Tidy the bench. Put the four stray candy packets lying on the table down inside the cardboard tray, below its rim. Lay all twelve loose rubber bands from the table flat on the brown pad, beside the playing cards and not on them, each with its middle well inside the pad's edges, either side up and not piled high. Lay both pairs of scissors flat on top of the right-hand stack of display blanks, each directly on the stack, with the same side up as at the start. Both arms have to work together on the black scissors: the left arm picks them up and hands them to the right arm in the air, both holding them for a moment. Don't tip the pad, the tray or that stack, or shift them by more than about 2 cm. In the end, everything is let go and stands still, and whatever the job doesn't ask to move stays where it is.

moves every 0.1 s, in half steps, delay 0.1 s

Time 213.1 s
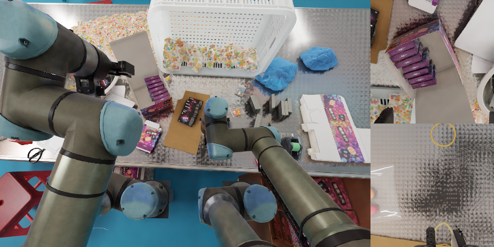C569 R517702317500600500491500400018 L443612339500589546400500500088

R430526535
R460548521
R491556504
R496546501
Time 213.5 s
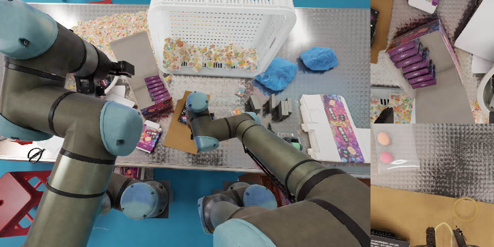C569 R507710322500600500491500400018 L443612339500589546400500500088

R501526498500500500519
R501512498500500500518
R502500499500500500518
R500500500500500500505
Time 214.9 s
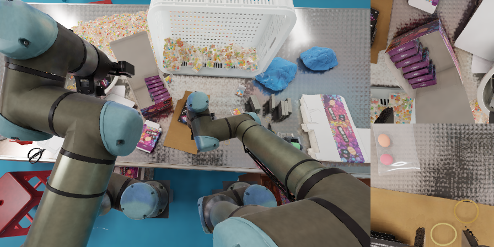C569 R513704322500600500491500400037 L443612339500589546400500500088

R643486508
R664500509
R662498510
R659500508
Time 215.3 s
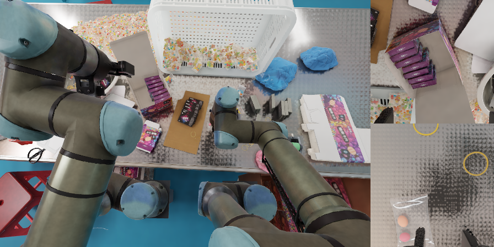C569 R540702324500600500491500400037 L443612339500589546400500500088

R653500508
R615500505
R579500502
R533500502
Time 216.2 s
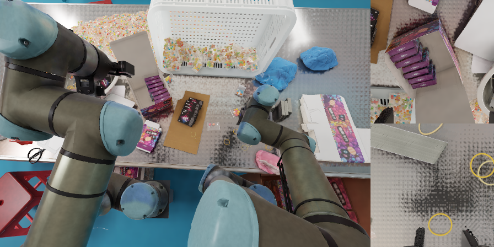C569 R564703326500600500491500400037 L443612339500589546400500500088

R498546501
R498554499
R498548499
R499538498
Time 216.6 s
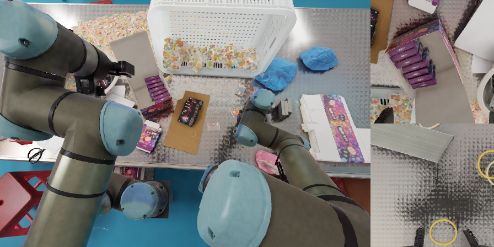C569 R564711326500600500491500400037 L443612339500589546400500500088

R499522498
R499516498
R500506500
hold
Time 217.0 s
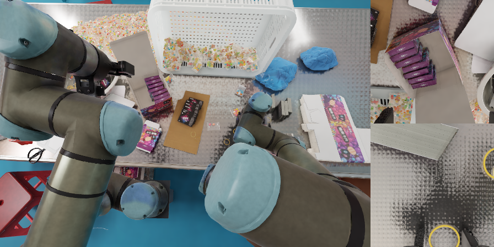C569 R564714326500600500491500400037 L443612339500589546400500500088

hold
hold
R499500498500500500482
R499500498500500500482
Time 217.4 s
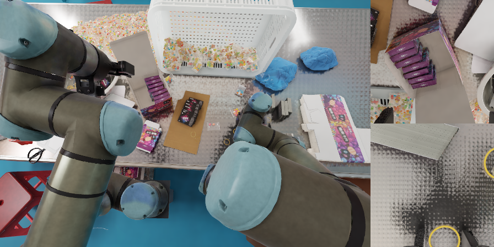C569 R564714326500600500491500400036 L443612339500589546400500500088

R499500498500500500483
hold
hold
hold
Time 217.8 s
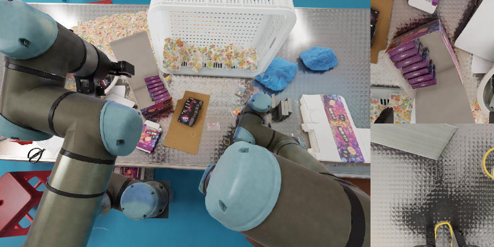C569 R564714325500600500491500400019 L443612339500589546400500500088

hold
R500476500
R500452500
R501432504
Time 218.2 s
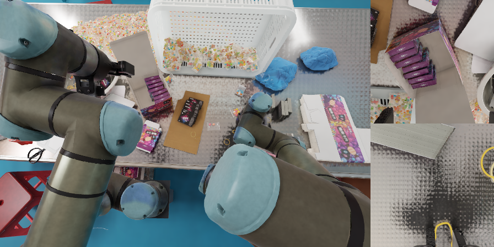C569 R564710325500600500491500400019 L443612339500589546400500500088

R501434502
R501456502
R501480502
hold
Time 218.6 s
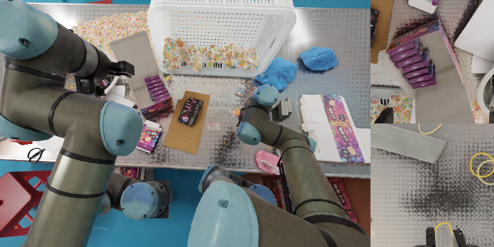C569 R564702325500600500491500400019 L443612339500589546400500500088

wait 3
R483500496
R465500493
R419502482
R386502476
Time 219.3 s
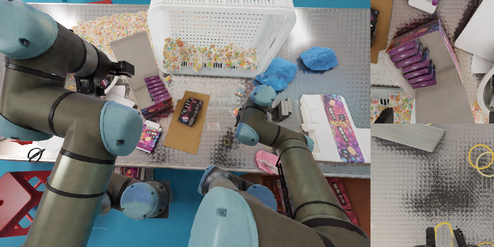C569 R558702324500600500491500400019 L443612339500589546400500500088

R356502469
R351502468
R349502467
R349500469
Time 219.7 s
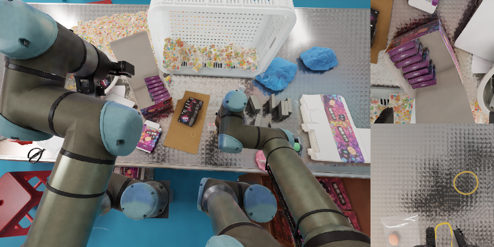C569 R528702318500600500491500400019 L443612339500589546400500500088

R358500471
R367502473
R410524480
R446546489
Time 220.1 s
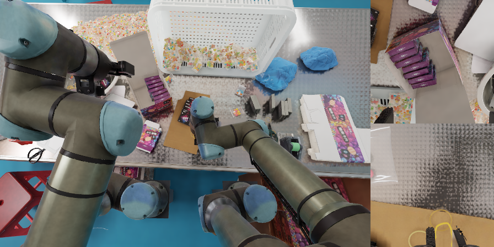C569 R507703314500600500491500400019 L443612339500589546400500500088

R484556496
R493550498
R501528498500500500518
R501512498500500500518
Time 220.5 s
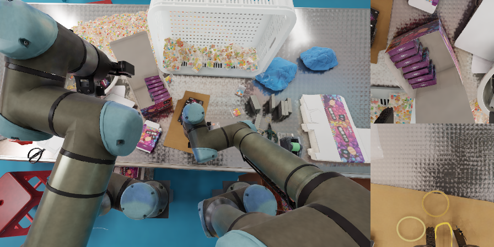C569 R505712314500600500491500400019 L443612339500589546400500500088

R502500499500500500517
R502500499500500500505
hold
hold
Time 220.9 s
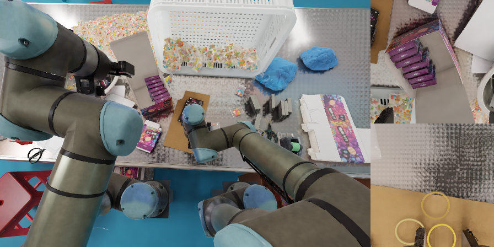C569 R505712313500600500491500400037 L443612339500589546400500500088

hold
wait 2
R502478499
R502458499
R539444500
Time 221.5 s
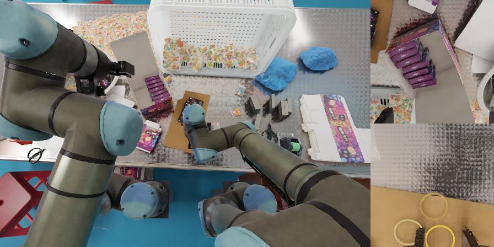C569 R506707313500600500491500400037 L443612339500589546400500500088

R576448499
R629468495
R651486494
R665500492
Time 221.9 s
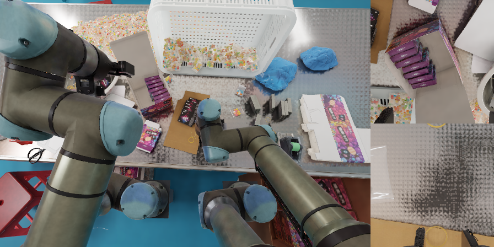C569 R525702312500600500491500400037 L443612339500589546400500500088

R663498493
R623500495
R586500496
R535500499
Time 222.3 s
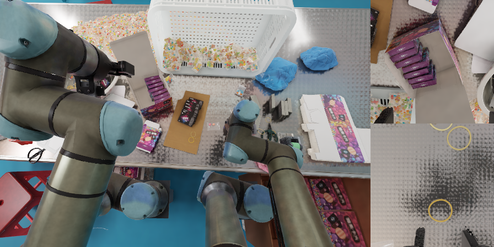C569 R550702312500600500491500400037 L443612339500589546400500500088

R516500498
hold
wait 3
R500514500
R500526500
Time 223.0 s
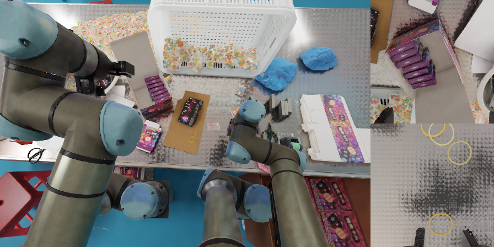C569 R551703311500600500491500400037 L443612339500589546400500500088

R500546500
R500554500
R499548498
R500536500
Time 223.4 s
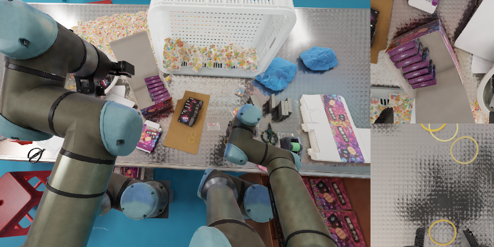C569 R551711311500600500491500400037 L443612339500589546400500500088

R500520500
R500514500
R500504500
hold
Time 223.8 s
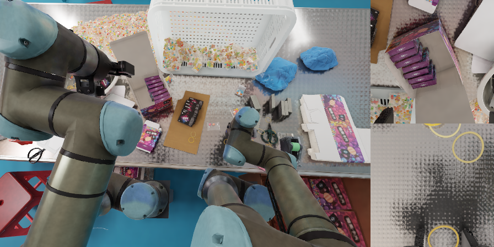C569 R551714311500600500491500400037 L443612339500589546400500500088

hold
hold
R500502500500500500482
R500502500500500500482
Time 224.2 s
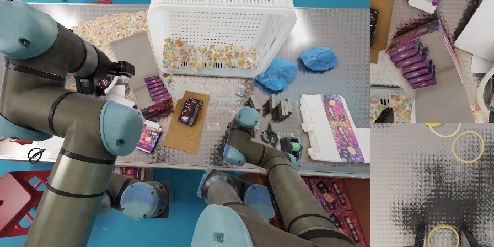C569 R551714311500600500491500400036 L443612339500589546400500500088

R500500500500500500483
hold
hold
hold
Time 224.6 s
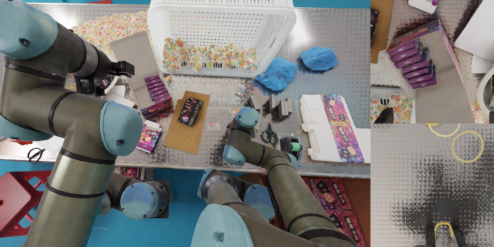C569 R551714311500600500491500400019 L443612339500589546400500500088

hold
R501476502
R500452500
R501434502
R500434500
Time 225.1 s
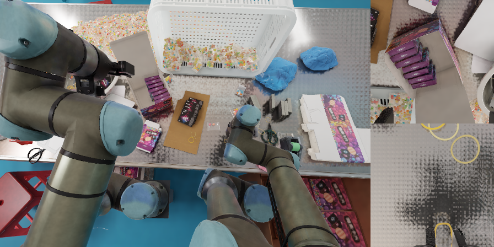C569 R551707311500600500491500400019 L443612339500589546400500500088

R500458500
R500482500
hold
hold
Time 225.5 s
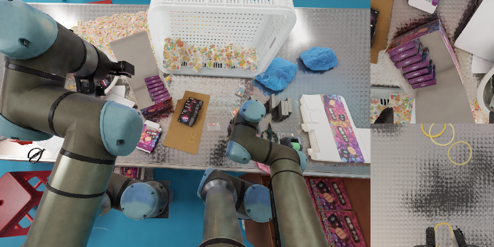C569 R551702312500600500491500400019 L443612339500589546400500500088

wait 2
R478500504
R459500509500498500500
R407500524500494500500
R374500533499490498500
R341502539499488498500
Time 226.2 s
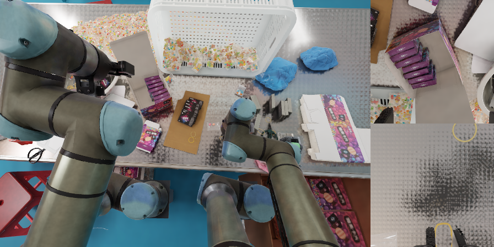C569 R537702315500600500494500400019 L443612339500589546400500500088

R339500540500488500500
R341502539500488500500
R347500540500488500500
R390522529500492500500
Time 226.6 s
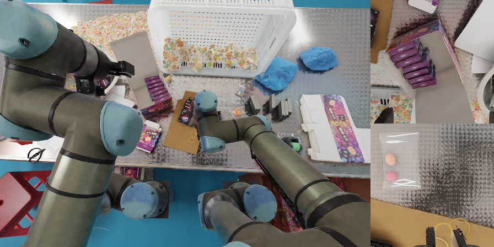C569 R505703323500600500503500400019 L443612339500589546400500500088

R428540519
R472554505
R488552501
R500532500500498500517
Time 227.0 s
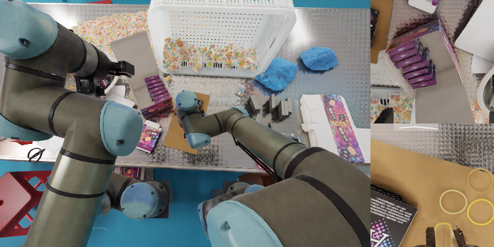C569 R499710324500600500503500400019 L443612339500589546400500500088

R500514500500498500517
R500500500500500500517
R500500500500500500505
hold
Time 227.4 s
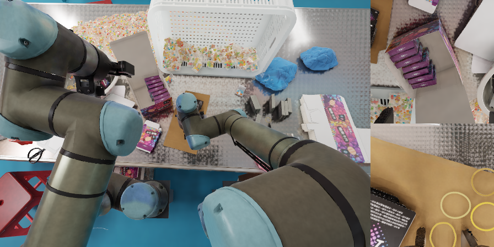C569 R499712324500600500504500400036 L443612339500589546400500500088

hold
hold
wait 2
R500484500
R500466500
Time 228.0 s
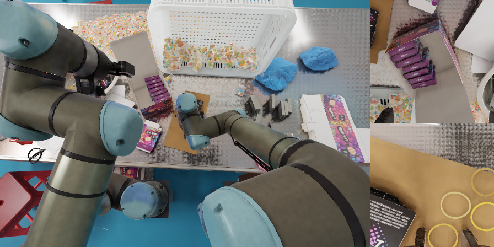C569 R499712324500600500504500400036 L443612339500589546400500500088

R523446494
R546442488
R592460474500496500500
R620484467500494500500
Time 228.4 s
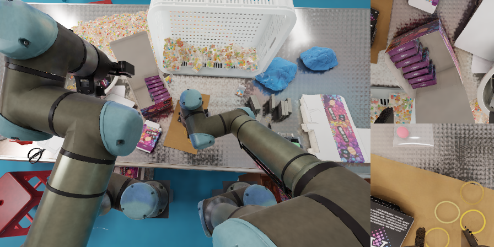C569 R506702322500600500505500400036 L443612339500589546400500500088

R641498461500492500500
R643498461500492500500
R642498459500492500500
R642500459500492500500
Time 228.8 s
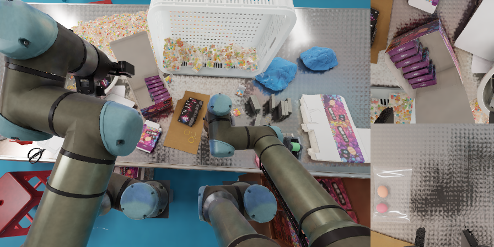C569 R532702315500600499510499400036 L443612339500589546400500500088

R642500459500492500500
R644500458500492500500
R636498460500494500500
R629498462502494499500
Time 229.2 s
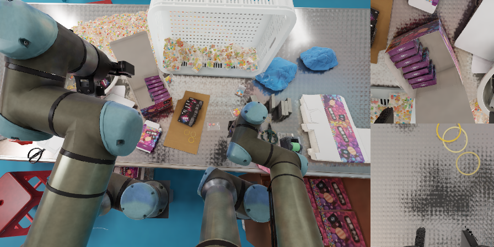C569 R558702308500600500515500401036 L443612339500589546400500500088

R594500473
R565500481
R527500491
R511500495
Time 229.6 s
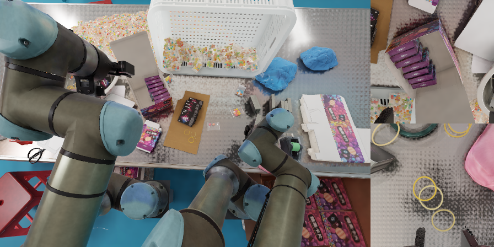C569 R573702304500600500516500401036 L443612339500589546400500500088

hold
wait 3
R500514500
R500528500
R500546500
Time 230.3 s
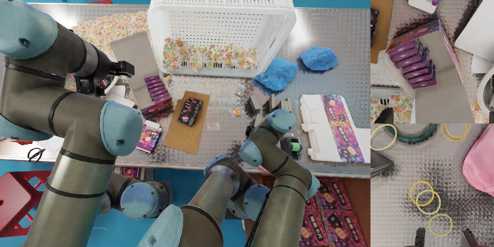C569 R572705304500600500516500401036 L443612339500589546400500500088

R500554500
R500548500
R500536500
R500520500
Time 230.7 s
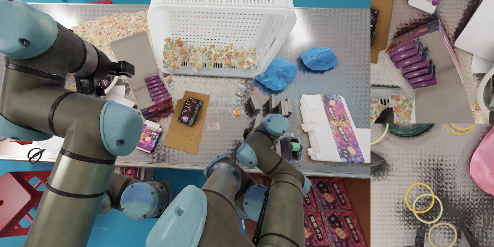C569 R572712304500600500516500401036 L443612339500589546400500500088

R500512500
R500504500
hold
hold
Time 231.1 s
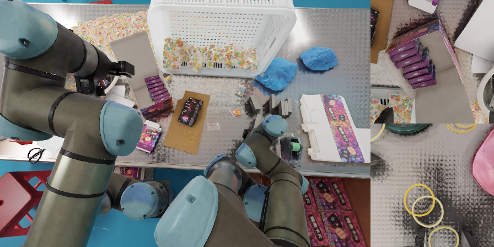C569 R572714304500600500516500401036 L443612339500589546400500500088

hold
R500500500498498501482
R500500500498498501482
R500500500500498500482
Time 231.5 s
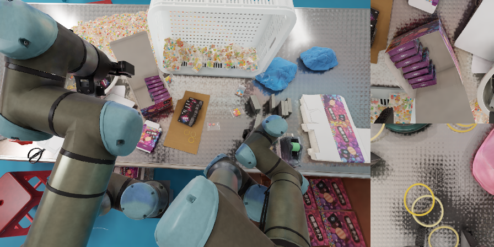C569 R572714304500600500517500401020 L443612339500589546400500500088

hold
hold
hold
hold
